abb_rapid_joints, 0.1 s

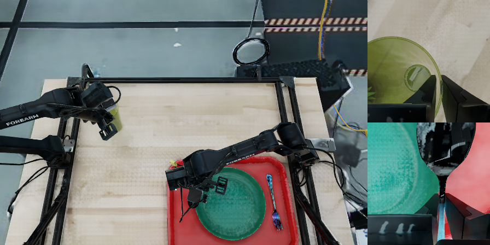R joints 15 123 101 -70 -1 -58, -105 -64 82, 1 -1 -100, 30 95 0, 6. L joints 26 60 49 -53 -5 -2, 116 248 152, 26 -33 -91, -86 -50 -6, 4. Camera -327 -13 1060, 42 0 -91, 0 -100 0
T_ROB_R: MoveAbsJ [15.0,123.1,101.3,-69.7,-0.7,-58.1], vmax, fine, tool0;
T_ROB_R: g_MoveTo 5.5;
T_ROB_L: MoveAbsJ [26.3,60.3,48.8,-53.5,-4.7,-1.9], vmax, fine, tool0;
T_ROB_L: g_MoveTo 4.0;

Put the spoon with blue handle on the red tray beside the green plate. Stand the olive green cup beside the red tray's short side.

T_ROB_R: MoveAbsJ [19.7,135.1,120.2,-76.0,-0.7,-67.0], vmax, fine, tool0;
T_ROB_R: g_MoveTo 0.0;
T_ROB_L: MoveAbsJ [26.0,60.4,48.1,-52.9,-5.3,-1.8], vmax, fine, tool0;
T_ROB_L: g_MoveTo 0.0;
